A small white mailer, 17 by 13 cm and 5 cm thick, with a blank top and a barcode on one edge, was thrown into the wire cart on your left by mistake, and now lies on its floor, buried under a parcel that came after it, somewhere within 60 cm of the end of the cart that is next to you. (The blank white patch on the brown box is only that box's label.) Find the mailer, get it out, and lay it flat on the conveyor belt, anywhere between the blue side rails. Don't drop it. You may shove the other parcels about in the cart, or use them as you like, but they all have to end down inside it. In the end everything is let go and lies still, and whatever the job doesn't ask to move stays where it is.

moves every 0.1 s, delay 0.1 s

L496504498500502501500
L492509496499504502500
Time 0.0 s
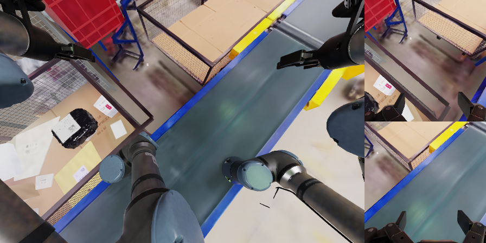C575 R590584320500589546600501499087 L410582329501587549600502493087

L481522491498509504495
L471534487497514506495
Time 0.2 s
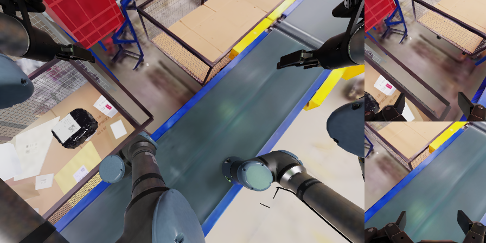C575 R590584320500589546600501499087 L409583328501587548600503491087

L457550480496521509489
L447562475496526511489
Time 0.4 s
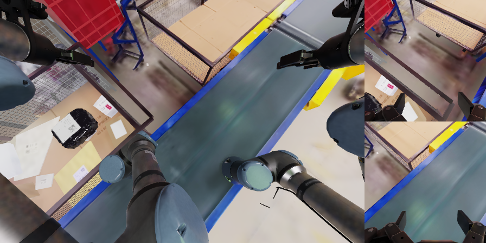C575 R590584320500589546600501499087 L405587326502588547599506484083

L439571471495530513488
L434577469495532514488
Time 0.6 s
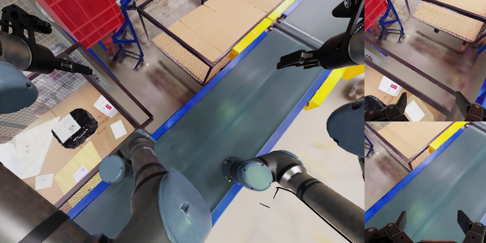C575 R590584320500589546600501499087 L398595323503589545596510473077

L432580468495533514488
L430581468494534514489
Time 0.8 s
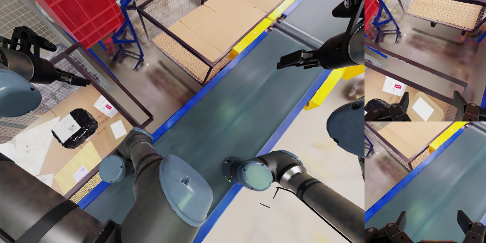C575 R590584320500589546600501499087 L390604320503591542590515460071

L430582467494534514488
L429582466494534514488
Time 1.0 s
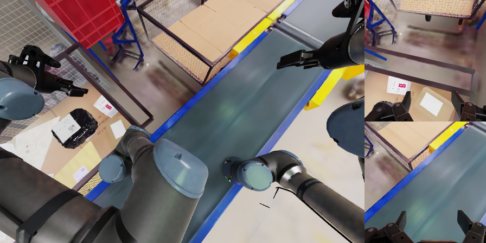C575 R590584320500589546600501499087 L382614316504592540583519448066

L429583466494534515487
L429583466494534515488
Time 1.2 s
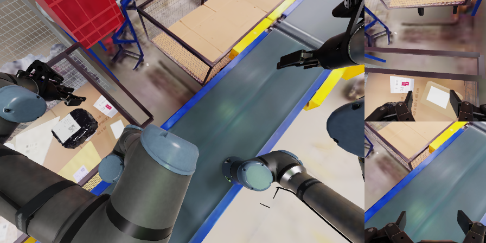C575 R590584320500589546600501499087 L373624312504593537573523436060

L430583466494534515487
L430583466494534515489
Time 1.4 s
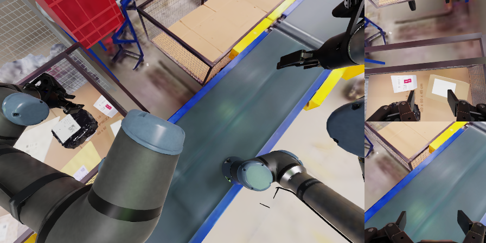C575 R590584320500589546600501499087 L365634308503594534562525426053

L430583466494534515488
L430583466494534515488
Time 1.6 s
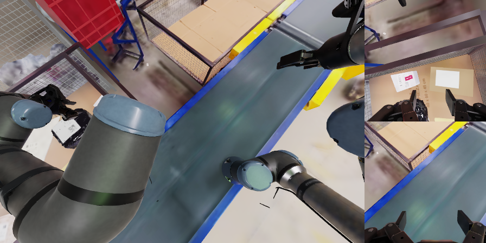C575 R590584320500589546600501499087 L356644304501595531549527417047

L430583467494534515488
L430582467494534514488
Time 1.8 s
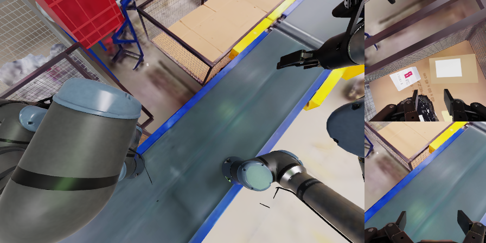C575 R590584320500589546600501499087 L347654300500596529535527410041

L430582467494534514488
L429583467494534514489
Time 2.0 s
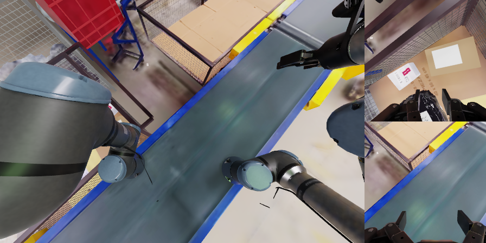C575 R590584320500589546600501499087 L339663296498596527520527406035

L429583467494534515488
L429583466493535515488
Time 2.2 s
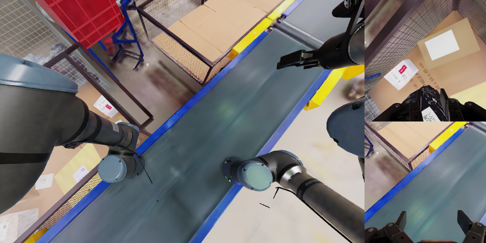C575 R590584320500589546600501499087 L330673292496597525505525403030

L430583466493535515488
L429583467493534515488
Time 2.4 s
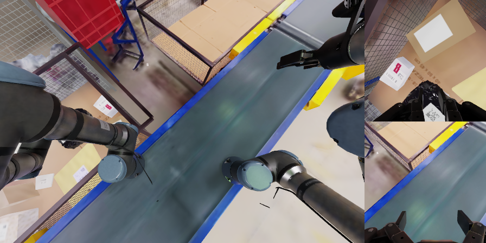C575 R590584320500589546600501499087 L322683288493597523489522403024

L428583467494534515488
L428583467494534515488
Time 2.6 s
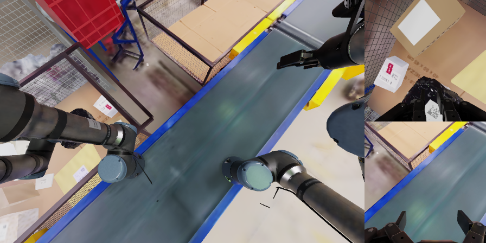C575 R590584320500589546600501499087 L313693285490597521474518405018

L428583467494534515488
L428582467494534515488
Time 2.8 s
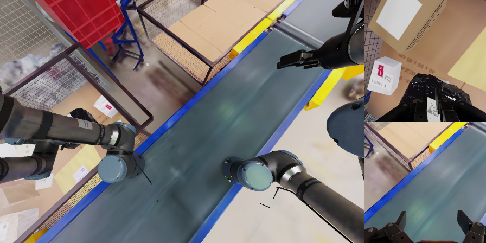C575 R590584320500589546600501499087 L305703281487597521460514409012

L434576470494531514489
L440570473495529513491
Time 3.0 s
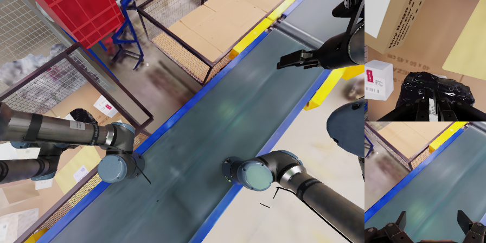C575 R590584320500589546600501499087 L296712277484597520447509416006

L453555479496523510494
L464543484497518508495
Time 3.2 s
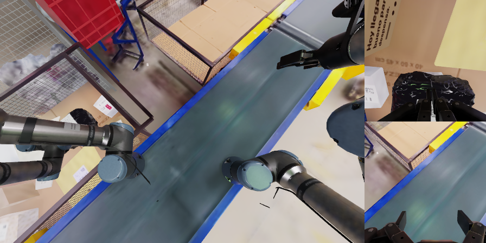C575 R590584320500589546600501499087 L289721274482596520437505422002

L476528489498511505500
L486517494499507503500
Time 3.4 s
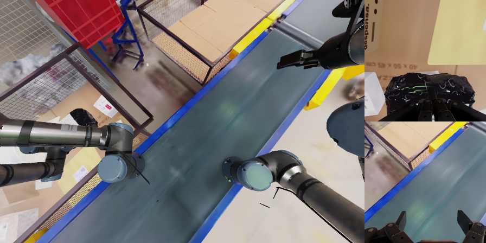C575 R590584320500589546600501499087 L285725272480596521432502427001

L492509496499503502500
L496504498
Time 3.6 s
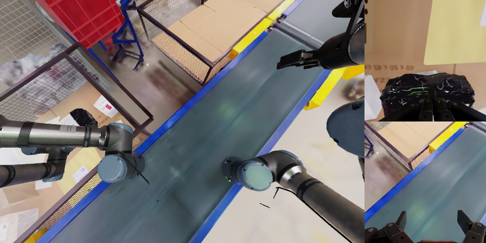C575 R590584320500589546600501499087 L284727271480596521430501428001

L497502499
L498501499
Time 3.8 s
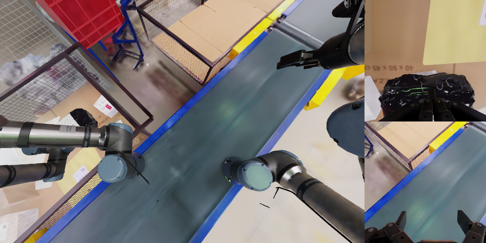C575 R590584320500589546600501499087 L284727271480596520430500429001

hold
hold
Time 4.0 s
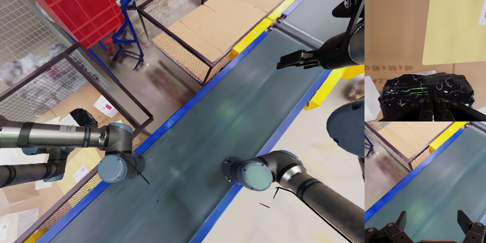C575 R590584320500589546600501499087 L283727271479596520430500429001

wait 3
L500506501
L500512502
L499529505500500499500
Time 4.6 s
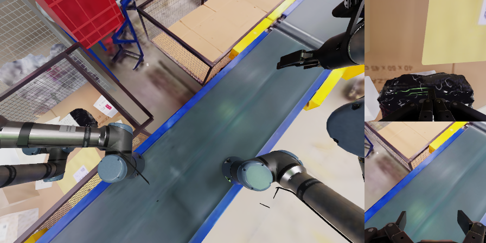C575 R590584320500589546600501499087 L283728271479596520430500429001

L498544507499500498500
L497559509
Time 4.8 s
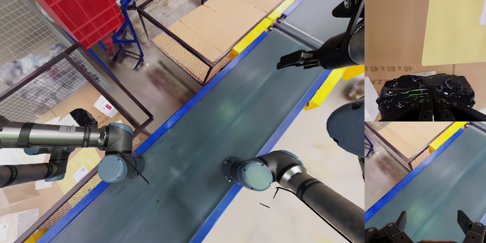C575 R590584320500589546600501499087 L283732271480596520430500429001

L497569511498500498500
L497574511498500498500
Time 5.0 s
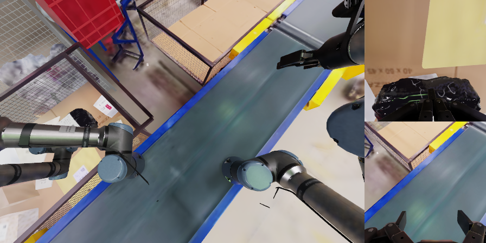C575 R590584320500589546600501499087 L283739272480596520430500429001

L497577512498500498500
L495568513
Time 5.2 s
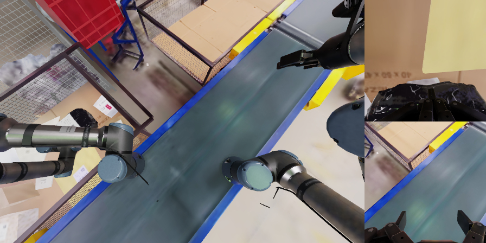C575 R590584320500589546600501499087 L282748273481596519430500429001

L493558515
L489542517500500500500
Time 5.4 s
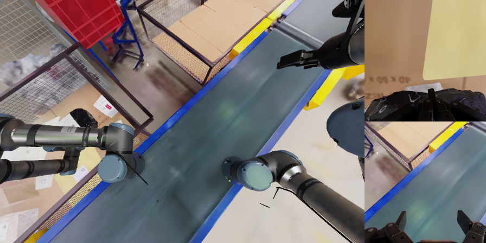C575 R590584320500589546600501499087 L281756275482597518430500429001

L486530518502500502500
L483518520503500503500
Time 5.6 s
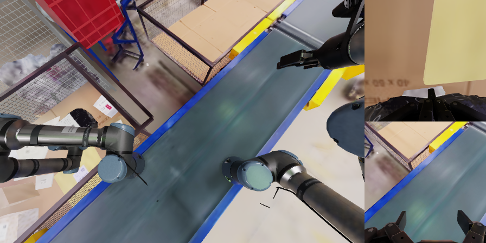C575 R590584320500589546600501499087 L280761277482597518430500429001

L481511522504500504500
L478506524505500504500
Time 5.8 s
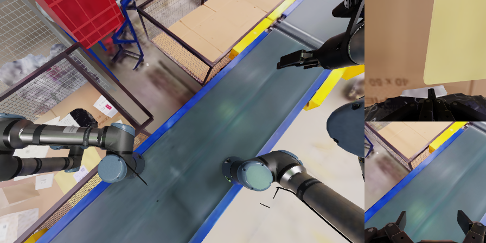C575 R590584320500589546600501499087 L278763279480596519430500429001

L476503526505500505500
L475501527505500505500
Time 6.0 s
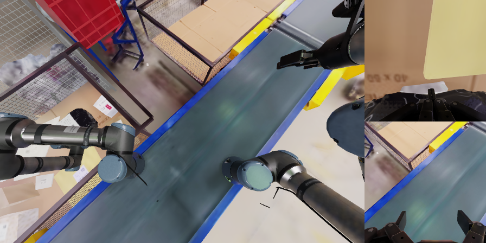C575 R590584320500589546600501499087 L275764282479595521430500429001

L473500529505500505500
L473500529505500505500
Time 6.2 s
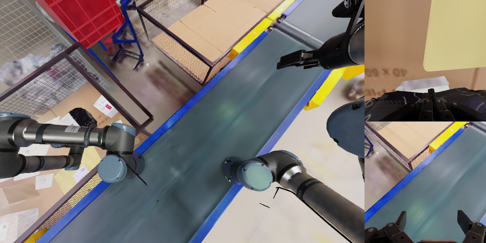C575 R590584320500589546600501499087 L272764285476594523430500429001

L472499529505500505500
L475499527505500505500
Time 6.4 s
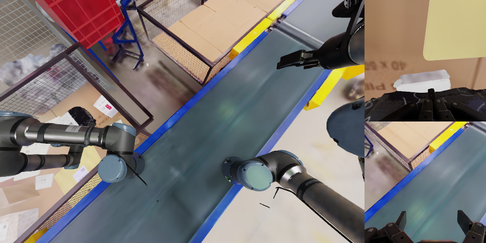C575 R590584320500589546600501499087 L269764288475593525430500428001

L477499525505501504500
L484500518503501503500
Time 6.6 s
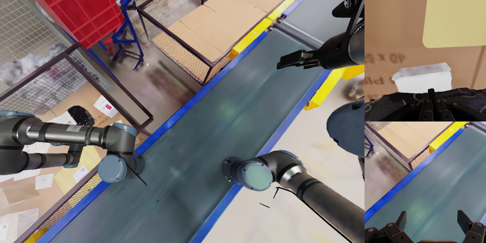C575 R590584320500589546600501499087 L265764291473592527430500428001

L490500512502500502500
L495500507
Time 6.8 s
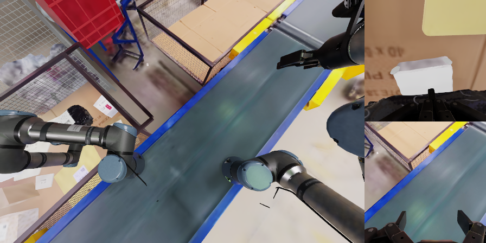C575 R590584320500589546600501499087 L263764293472592528430500429001

L498500504
L500500503
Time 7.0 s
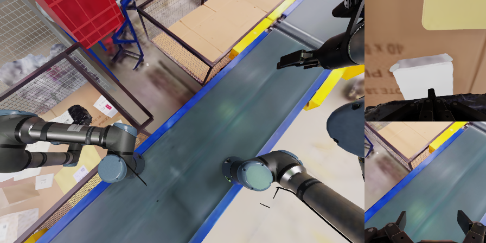C575 R590584320500589546600501499087 L263764294471591528430500429001

L500500502
hold
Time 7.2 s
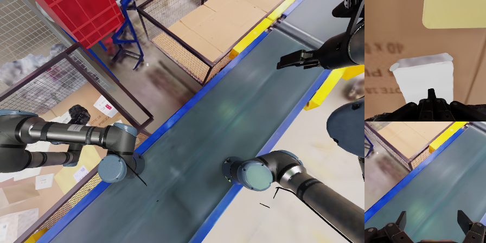C575 R590584320500589546600501499087 L263764294471591528430500428001

hold
hold
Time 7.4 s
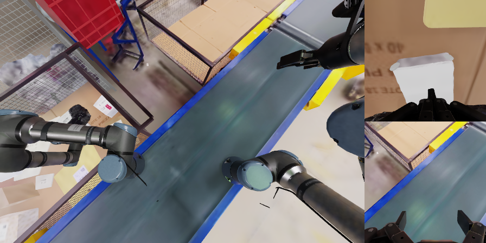C575 R590584320500589546600501499087 L263764294471591528430500428001

hold
L496500504
L492500508
L485500514
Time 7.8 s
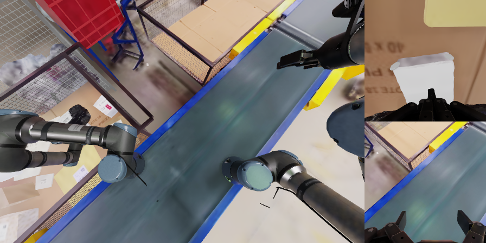C575 R590584320500589546600501499087 L262764295471591528430500428001

L480501519
L476501522
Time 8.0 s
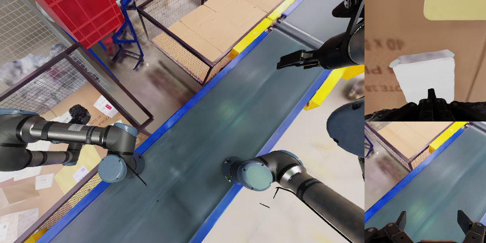C575 R590584320500589546600501499087 L260764297471591528430500428001

L474501524
L473500526
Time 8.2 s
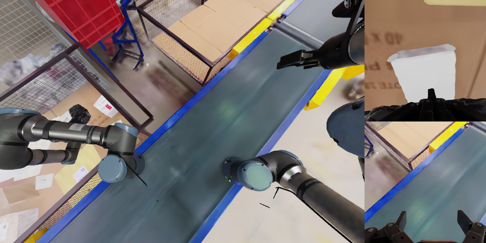C575 R590584320500589546600501499087 L258764299471591528430500428001

L471500527
L471500527
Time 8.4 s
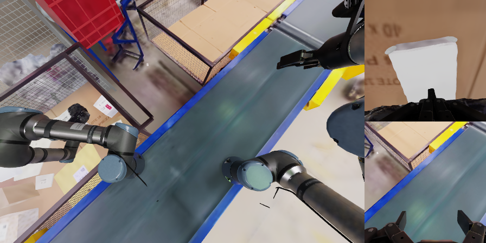C575 R590584320500589546600501499087 L254764302471591528430500428001

L471500527
L471501528
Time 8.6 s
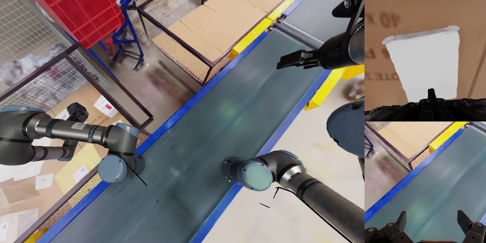C575 R590584320500589546600501499087 L251764306471591528430500428001

L471503528
L471504528501501501500
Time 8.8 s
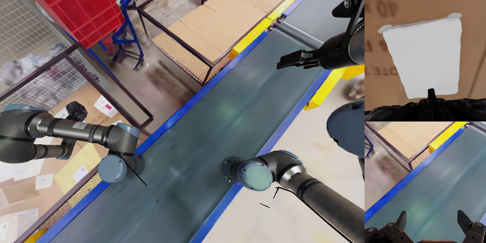C575 R590584320500589546600501499087 L247765309471591528430500428001

L471506529
L471506529
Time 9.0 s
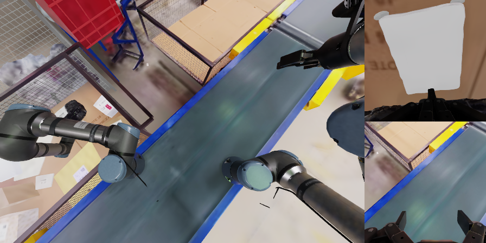C575 R590584320500589546600501499087 L244765312471591529430500429001

L471507529501500501500
L470506529
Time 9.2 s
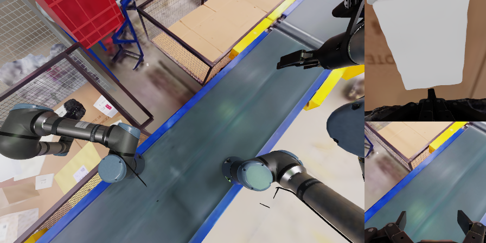C575 R590584320500589546600501499087 L241766316471591529430500429001

L470506529502500501500
L470505528
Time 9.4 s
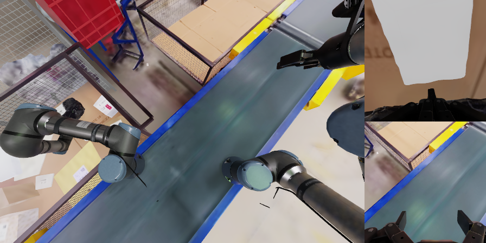C575 R590584320500589546600501499087 L237767319471591529430500429001

L471504528502500502500
L479501521501500500514
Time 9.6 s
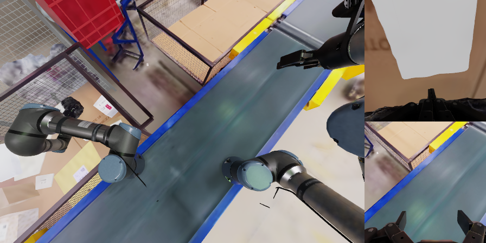C575 R590584320500589546600501499087 L234768322470591530430501429001

L487498513500499499500
L503489497498498492524
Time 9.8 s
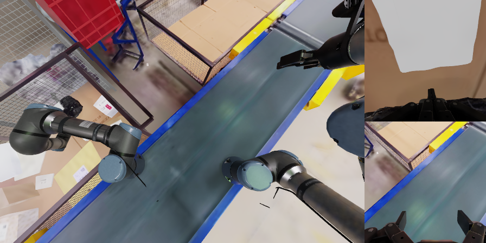C575 R590584320500589546600501499087 L231768325470590530430501429001

L517481483497497486524
L535473465494495477540
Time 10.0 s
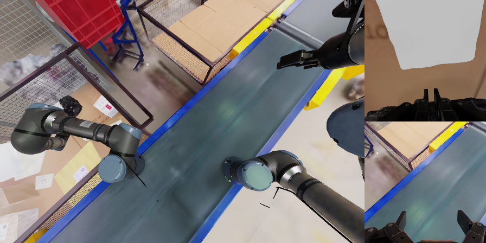C575 R590584320500589546600501499087 L232768325473592529430503428015

L549466451493494470540
L557469444492493467540
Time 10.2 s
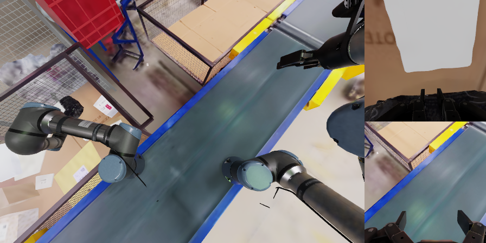C575 R590584320500589546600501499087 L237765320482595527432508427025

L561472442491493466540
L552479451493495472540
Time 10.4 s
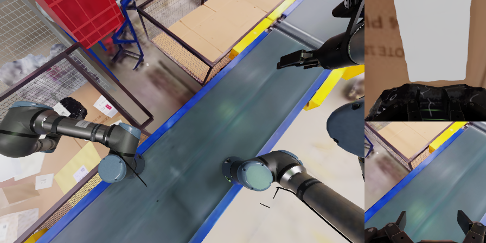C575 R590584320500589546600501499087 L244761314495597523436515424053

L542484461494496478535
L528489474496497485525
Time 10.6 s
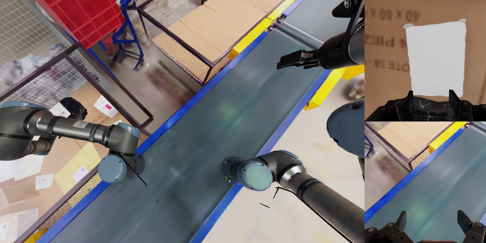C575 R590584320500589546600501499087 L250759308506598520440520422065

L516492484498498491522
L508495491499499495510
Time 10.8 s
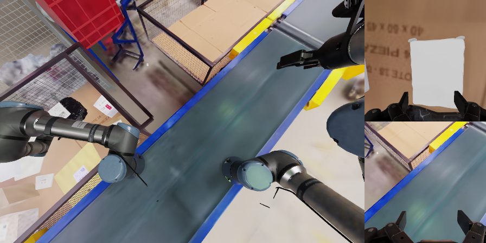C575 R590584320500589546600501499087 L253758305512598519442522422087

L503496495
L501497497
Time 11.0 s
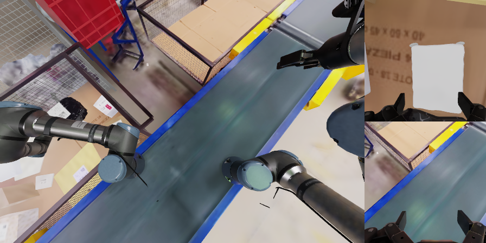C575 R590584320500589546600501499087 L254758304513597519443523421088

L500497498
L499497498
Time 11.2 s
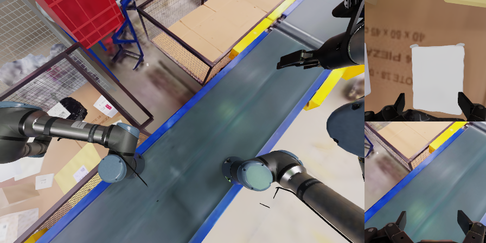C575 R590584320500589546600501499087 L254758304514597519443523421088

L499498499
hold
